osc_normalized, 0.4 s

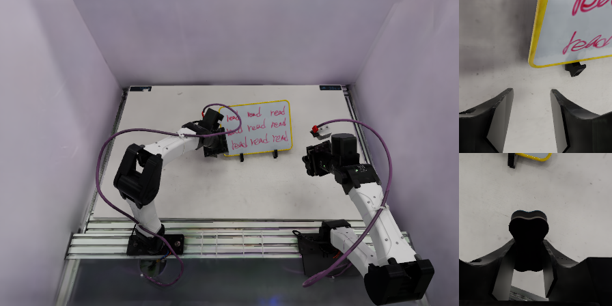R 239 -251 166, 67 25 -70, 34 -94 -1, 30. L 344 73 72, 41 -25 -88, 4 -96 29, 45. Camera -185 23 952, 51 1 -86, 0 -100 -2

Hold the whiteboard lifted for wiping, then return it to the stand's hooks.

[0.000, 0.000, 0.000, 0.000, 0.000, -0.004, 0.45, 0.116, 0.110, -0.015, -0.361, -0.120, -0.228, -0.08]
